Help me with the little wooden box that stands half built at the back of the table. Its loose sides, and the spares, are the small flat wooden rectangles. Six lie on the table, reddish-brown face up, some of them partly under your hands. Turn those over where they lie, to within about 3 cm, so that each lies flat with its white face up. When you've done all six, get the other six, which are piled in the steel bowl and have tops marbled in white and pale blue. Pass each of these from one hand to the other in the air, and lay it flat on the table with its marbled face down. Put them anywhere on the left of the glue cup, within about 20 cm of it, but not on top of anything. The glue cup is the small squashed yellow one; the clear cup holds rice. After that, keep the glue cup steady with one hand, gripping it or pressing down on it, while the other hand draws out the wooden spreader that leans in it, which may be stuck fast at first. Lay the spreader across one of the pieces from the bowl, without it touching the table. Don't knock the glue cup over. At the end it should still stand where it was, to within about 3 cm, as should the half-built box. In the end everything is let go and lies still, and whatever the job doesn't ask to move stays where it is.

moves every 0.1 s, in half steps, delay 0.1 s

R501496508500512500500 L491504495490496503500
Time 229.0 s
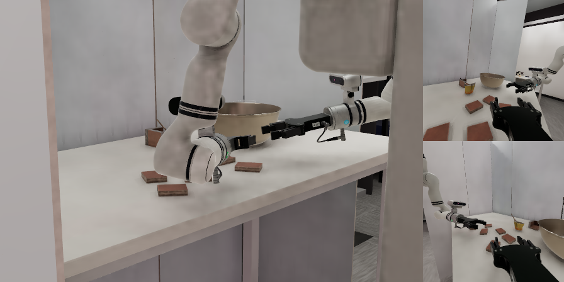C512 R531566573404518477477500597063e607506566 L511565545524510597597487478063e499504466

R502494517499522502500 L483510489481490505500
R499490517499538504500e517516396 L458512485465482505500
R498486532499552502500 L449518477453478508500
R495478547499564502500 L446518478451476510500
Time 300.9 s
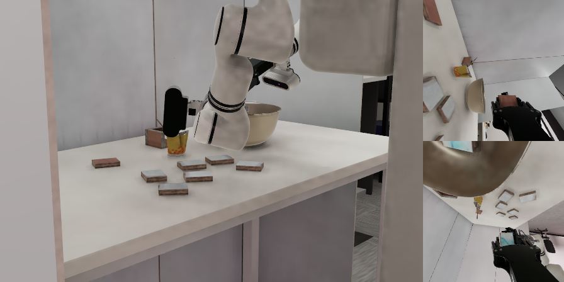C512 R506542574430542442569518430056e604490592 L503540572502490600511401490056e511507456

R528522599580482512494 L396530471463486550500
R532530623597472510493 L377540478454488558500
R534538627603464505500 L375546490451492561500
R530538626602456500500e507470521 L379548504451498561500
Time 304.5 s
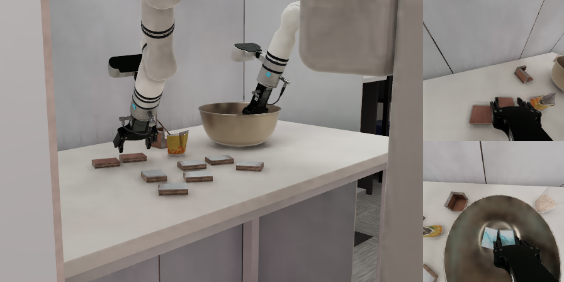C512 R522578634468591525562501579047e596483598 L454576581476568569592492539061e479485484

R502504501500500500494 L525452440539482467500
R502502501501500498488 L550452453541484464500
R501502498501500498488 L561456459541484461500
R501488498497500500488 L575458473540488460500
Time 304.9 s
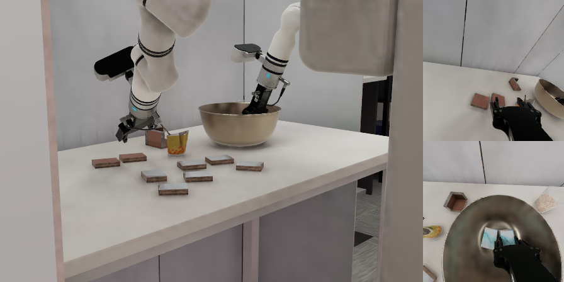C512 R522578635468591525562500579041e596483598 L459566571481551584581459543061e486495458

R501474498496502502494 L574458477538490459500
R495436483475524516494 L574458485536494457500
R492410463454540529494 L572460486535496459500
R488406442435552533504 L570462489534498461500e563518489
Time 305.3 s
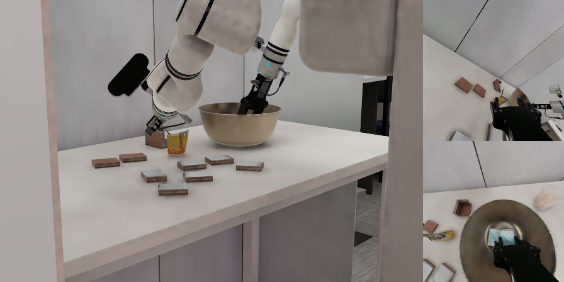C512 R520569630462591516569517570040e600481600 L475557567489531594562428531061e501503447

R488418416422558530500 L567464492531500461500
R477428397417554524500e531522484 L566464494529502464500
R478440393417550518500e522532476 L561466495529502464500
R475452383414544511500 L557470496526504467500
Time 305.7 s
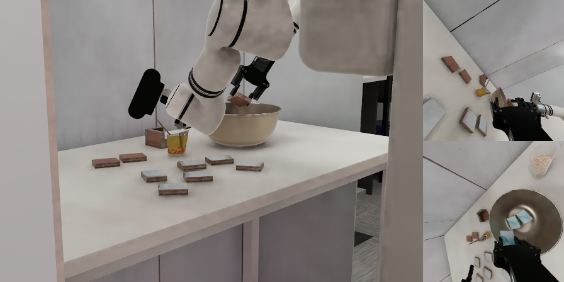C512 R515551613443581486580558515040e608482599 L488550565495512599539409513061e510505446

R476456386415538507500 L554470497522506469500
R473462396420532500500 L547472499518506474500
R476470399421528496500 L541478500517506478500
R475476409431522494500 L534482499515506481500
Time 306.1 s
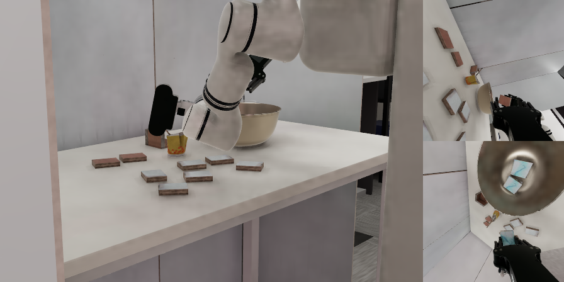C512 R510543591433562459574552458040e609488595 L499545564500497600520402497061e514507449

R479482417437516493500 L529482502512506484500
R481490434449512493500 L519488502507502491500
R484498443458508492500 L512492504505502494500e489498504
R490504464473504496500e474516482 L506496502e484498500
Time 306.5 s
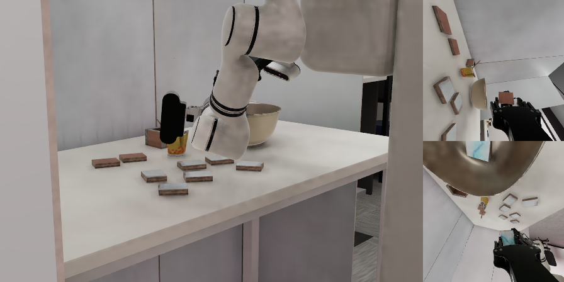C512 R507540576430546444570524432040e605492590 L504542564502490599511401490061e515508452

R495506481484500498500e478512485
R497506490494500498500
R498500493
hold
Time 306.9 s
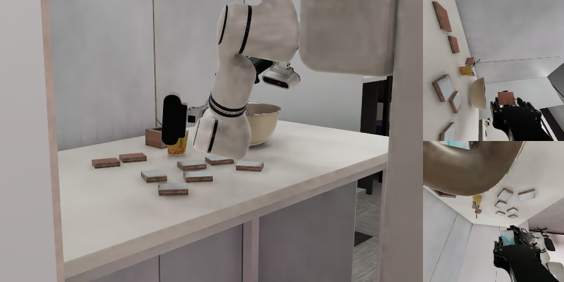C512 R506541572430541441569516429040e602494588 L504542564502489599510401489061e513507453

hold
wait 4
L499496507
L499494514
L500494526
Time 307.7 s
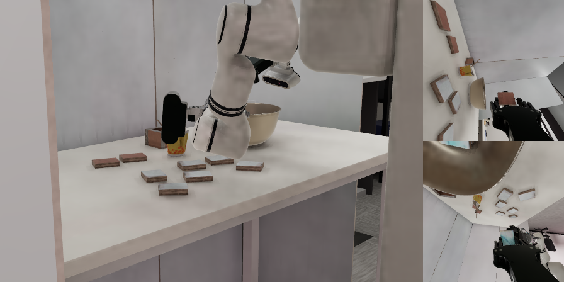C512 R506541572430541441569516429040e602495588 L504541565503489599510401489061e513507453

L501494531
L503492531
L502494527
L501498518e488500516
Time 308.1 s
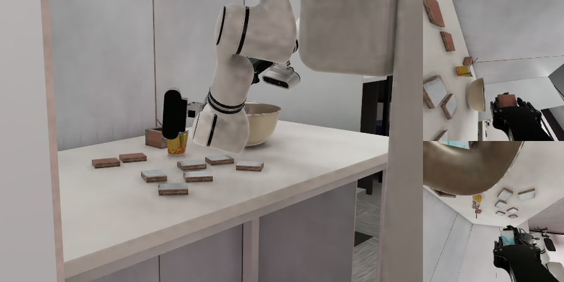C512 R506541572430541441569516429040e602495588 L504540570503489599510401489061e512508456

L501500511e487498513
L502502504500500497494
L499502502501500498494
L500502500500500500488
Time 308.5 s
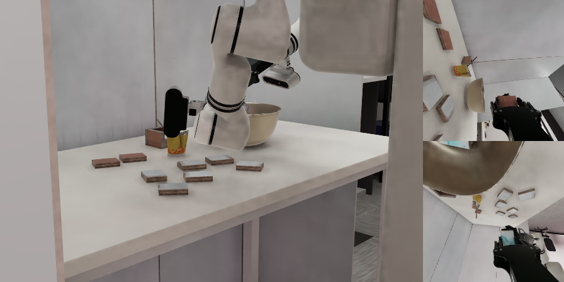C512 R506541572430541441569516429040e602495588 L504540572502489599510401489058e511508458

L502498501500500500488
R500500500500498500517 L502498501500500500488
R502500501500498500517 L502498501501500498494
R505494509504500501512 L488508496495498506494
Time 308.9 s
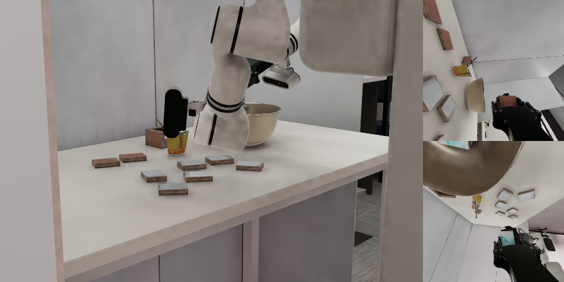C512 R506541572431541441569515430049e602494588 L504540572502489599510401489056e511507457

R512490517509500502500 L475516493489496514494
R515484545540494504495 L438550491468490543504
R516476569572488506495 L410578495448484568500e473484450
R515502596590480503500 L397590495439488577500e465482464
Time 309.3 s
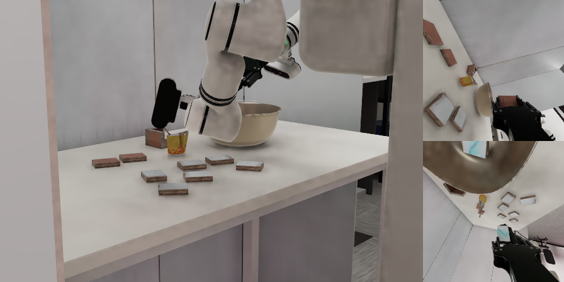C512 R507538578432551447571531437054e606492590 L496546572498505600533406505056e508506453

R518538609597474498500 L401590495435496576500
R512554610596466492500 L403582500435506571500
R512560604594462485500 L409576502438510565500
R508564599590456480500e460484514 L416566502440516559500
